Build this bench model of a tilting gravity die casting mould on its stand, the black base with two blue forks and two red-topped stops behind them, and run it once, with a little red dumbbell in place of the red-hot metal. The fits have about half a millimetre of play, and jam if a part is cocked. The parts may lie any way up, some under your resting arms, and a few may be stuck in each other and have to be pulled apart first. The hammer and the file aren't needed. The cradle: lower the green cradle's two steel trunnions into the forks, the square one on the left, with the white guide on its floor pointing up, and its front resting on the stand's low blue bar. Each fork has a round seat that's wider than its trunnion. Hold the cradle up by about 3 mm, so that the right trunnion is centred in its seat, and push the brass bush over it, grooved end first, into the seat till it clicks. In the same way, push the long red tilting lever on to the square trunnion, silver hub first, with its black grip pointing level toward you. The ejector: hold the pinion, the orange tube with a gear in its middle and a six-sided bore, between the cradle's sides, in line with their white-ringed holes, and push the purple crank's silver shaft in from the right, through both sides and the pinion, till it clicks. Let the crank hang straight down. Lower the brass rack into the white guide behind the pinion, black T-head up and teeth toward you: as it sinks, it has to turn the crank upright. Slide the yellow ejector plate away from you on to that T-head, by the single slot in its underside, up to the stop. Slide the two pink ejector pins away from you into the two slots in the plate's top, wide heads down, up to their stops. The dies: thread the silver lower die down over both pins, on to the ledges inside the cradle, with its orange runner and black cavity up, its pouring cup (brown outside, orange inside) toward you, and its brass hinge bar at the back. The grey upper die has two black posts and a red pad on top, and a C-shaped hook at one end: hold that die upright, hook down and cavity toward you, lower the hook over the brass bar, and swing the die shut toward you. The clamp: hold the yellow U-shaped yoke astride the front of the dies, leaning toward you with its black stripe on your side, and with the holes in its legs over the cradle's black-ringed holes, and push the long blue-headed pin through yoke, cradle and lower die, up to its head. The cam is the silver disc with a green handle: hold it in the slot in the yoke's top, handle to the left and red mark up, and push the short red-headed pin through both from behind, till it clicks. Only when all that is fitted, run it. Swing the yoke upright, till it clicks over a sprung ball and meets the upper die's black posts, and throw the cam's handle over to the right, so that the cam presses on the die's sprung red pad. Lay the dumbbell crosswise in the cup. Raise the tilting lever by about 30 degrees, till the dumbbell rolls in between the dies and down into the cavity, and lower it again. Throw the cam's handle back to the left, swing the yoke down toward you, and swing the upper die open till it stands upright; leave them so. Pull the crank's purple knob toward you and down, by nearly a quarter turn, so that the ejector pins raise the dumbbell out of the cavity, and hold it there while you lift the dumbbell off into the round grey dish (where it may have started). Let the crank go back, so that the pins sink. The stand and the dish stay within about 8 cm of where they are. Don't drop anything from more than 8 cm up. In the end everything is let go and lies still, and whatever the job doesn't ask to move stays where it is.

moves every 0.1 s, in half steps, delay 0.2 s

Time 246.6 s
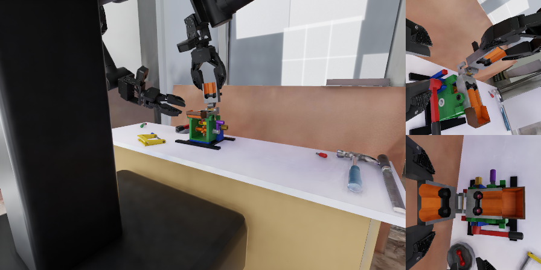C514 R510509468524596516415513551065e556413408 L480527474594532492477545414041e385435475

R498504504
R498504501501500502490
R500506500503500503490
R503506497506500508490
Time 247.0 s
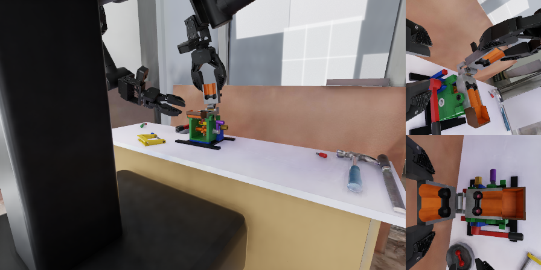C514 R510510468524596516414513550065e556414407 L480527474594532492477545414041e385435475

R506504495508500512490
R506502495508500512490
R507502496508500512490
R503506497504500507490
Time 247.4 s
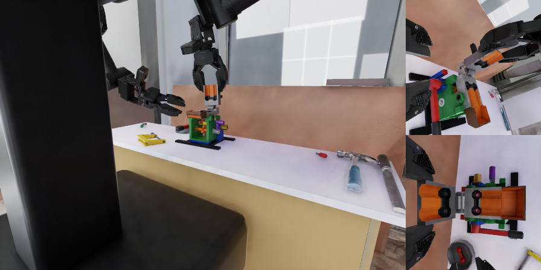C514 R511511468518596520414505550065e559414403 L480527474594532492477545414041e385435475

R502510499
R500512500
R500508500
hold
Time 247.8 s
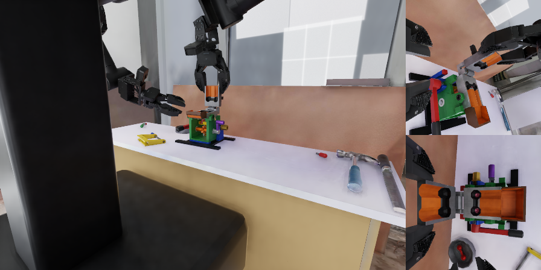C514 R511512467514597522414501550065e561414400 L480527474594532492477545414041e385435475

hold
hold
R498500501500500500508
hold
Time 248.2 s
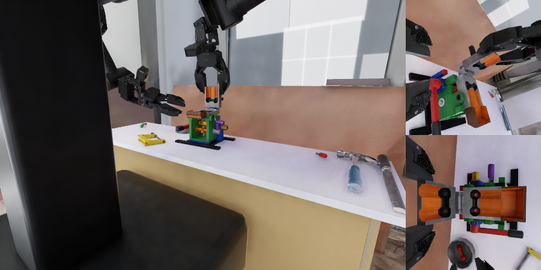C514 R512513467514597522414501550065e561415400 L480527474594532492477545414041e385435475

hold
hold
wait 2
R491500484513500491500
R484498469528500484500
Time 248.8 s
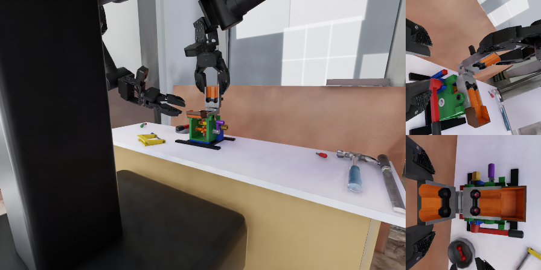C514 R511513467514597522414501550066e561415400 L480527474594532492477545414041e385435475

R470508449528500484500
R470516447527500485500
R470526447525498484500
R472532448525500484500
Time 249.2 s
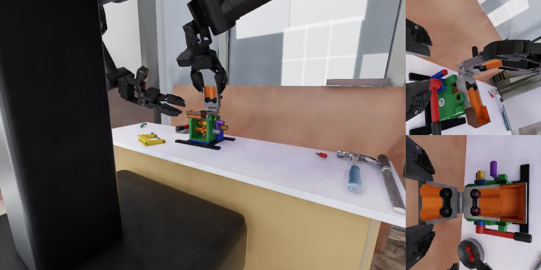C514 R510511464526587542414501551066e559422396 L480527474594532492477545414041e385435475

R475538453527500482500
R478540458527500482500
R484542466523500483500
R489538475520500486500
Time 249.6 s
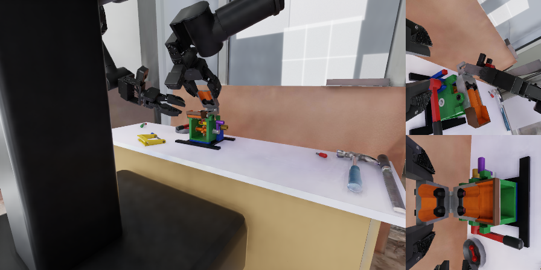C514 R505515457537570561414501551066e552434392 L480527474594532492477545414041e385435475

R494530481518500487500e462550456
R498518488509500492500e479534457
R498516491506502495500
R502512499512502495500
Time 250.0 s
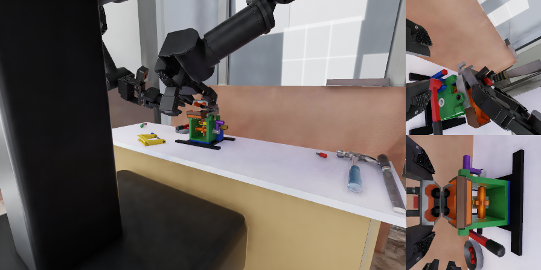C514 R503521453542557571414502551066e543444386 L480527474594532492477545414041e385435475

R500516497510500494500
R500514497510500494500e479524466
R499514496510500494500e476526460
R499518493508502494500
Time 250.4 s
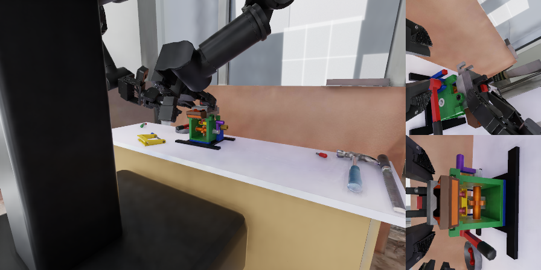C514 R502523452545549574414501551066e539449382 L480527474594532492477545414041e385435475

R501516492
R500508494
R502504496e503504485
R502504496e503504485
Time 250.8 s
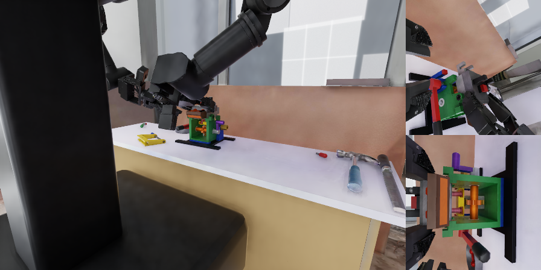C514 R502525452547544577414501552066e534452377 L480527474594532492477545414041e385435475

R502504496
R502504496
R502504496
R500504497
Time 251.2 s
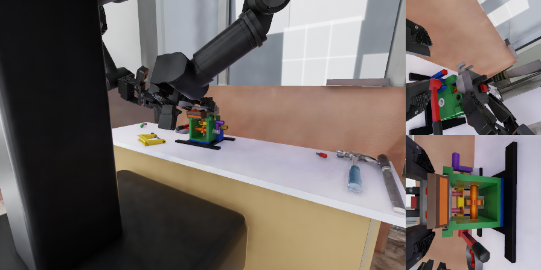C514 R502525452547544577414501552066e534453376 L480527474594532492477545414041e385435475

R500504497
R500504497500498500515 L500500500500500500492
R500504497500498500515 L500500500500500500492
R502500499500500500512 L500500500500500500494
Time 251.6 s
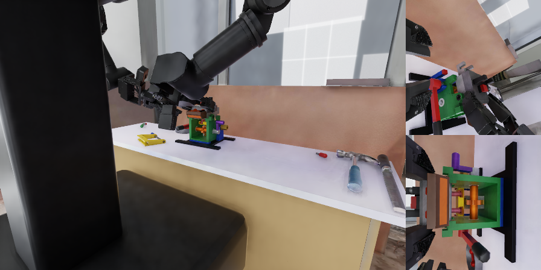C514 R502525452547544577414501551067e534453376 L480527474594532492477545414040e385435475

R501498502500502500506
hold
R501496502
R500496503
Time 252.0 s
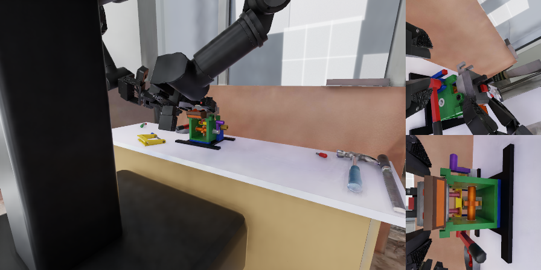C514 R502526451547544577414502551081e535453375 L480527474594532492477545414033e385435475

R500496503
R487482482 L472508489499510511500
R473468460 L447518477497522521500
R473476465 L455512491500516516500
R476472465e504506455 L458512491500516516500
R475460458e505506444 L445516476497522521500
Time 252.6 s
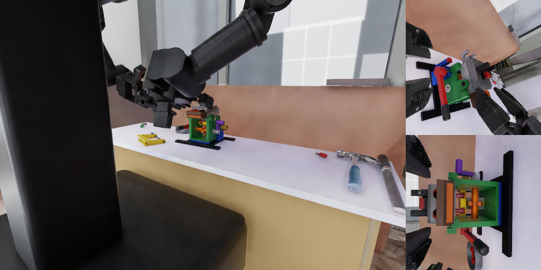C514 R499522447547544576414502552081e535453374 L474529471590540483466541416033e382432476

R480474464 L454514489499514517500
R489486491 L456512488500516516500
R501494502e497504471 L444516477498524523500
R503496503e494504465 L456514488499516517500
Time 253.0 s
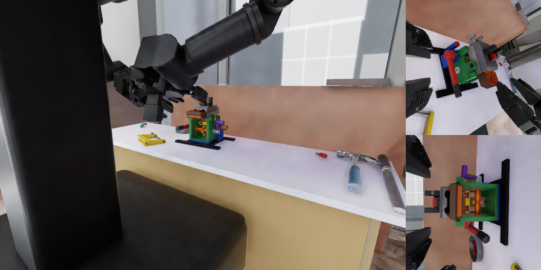C514 R494517440546545576414502551081e535454366 L464532467581550471450535421033e380428478

R504500499 L460510490499514514500
R503496503 L444518477497522521500
R503496503 L457512487500516516500
Re492504472 L463510490500514513500
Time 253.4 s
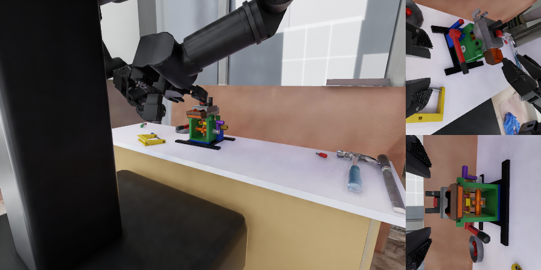C514 R494517440547545576414502551081e535454362 L454535463569560459435526429033e378424480

Re490504467 L455512484499518517500
L456514485499516517500
R501498502 L476506494499508508500e492500496
R500498503 L479506494499508508500e492500494
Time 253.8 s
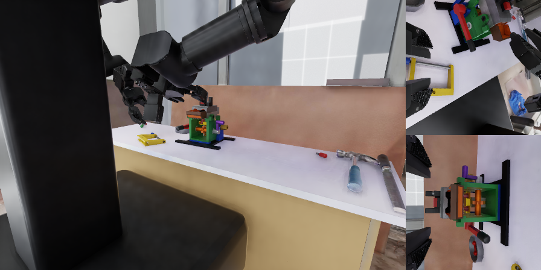C514 R495517440547545576414502551081e534455358 L445538459556567450424517437033e377422481

R501498504e494502481 L478506493499508508500
R501496504e493502477 L481506493501508507500
R504498499 L480506496500506506500
R503496503 L485504497500506506500
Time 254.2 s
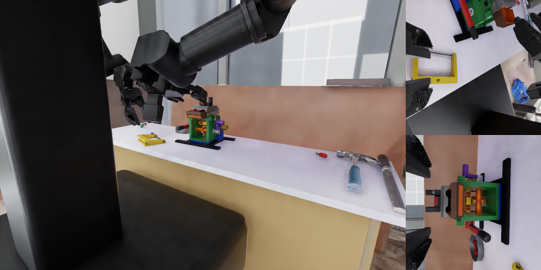C514 R494517440546544577414502551081e533455356 L441539457548569446419512442033e377422481

R503496503 L486504496500504506500
R503498503 L490502495500504503500
Re493502482 L488502495498504504500
Re493502480 L487502498500504506500
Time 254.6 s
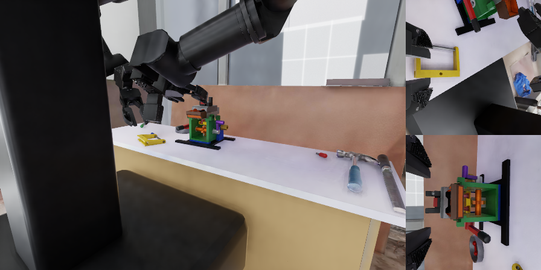C514 R494517440547545576414502551081e533455355 L438540456544571445417508445033e377422481

L492502499
L496500498
L494502500
hold
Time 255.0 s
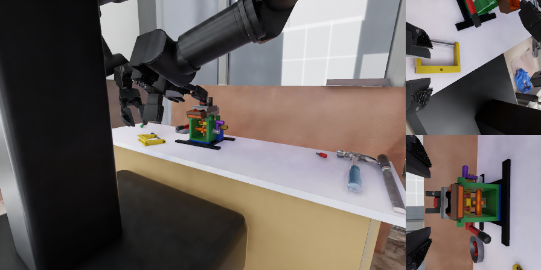C514 R495517440547544576414502552081e532455353 L436540455541572443415506447033e377422481

hold
L496500501
L496500501
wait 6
L502504499
L503508497
L505512493
L505512490498502501500
